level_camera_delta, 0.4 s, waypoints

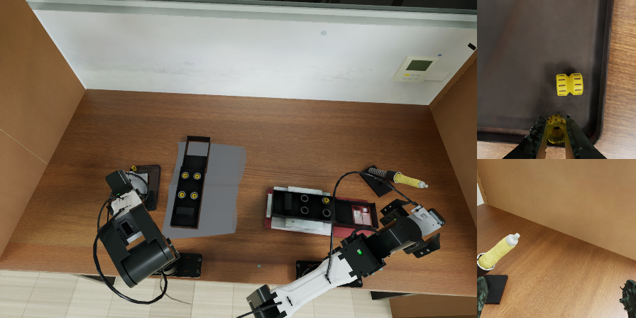R 495 678 232, 87 21 44, 45 -1 -89, 93. L -313 895 369, -5 91 42, 99 0 13, 14. Camera 925, 1 85 52, 100 -2 0

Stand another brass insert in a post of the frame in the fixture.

R500500500500500500501 L496463506502500501486
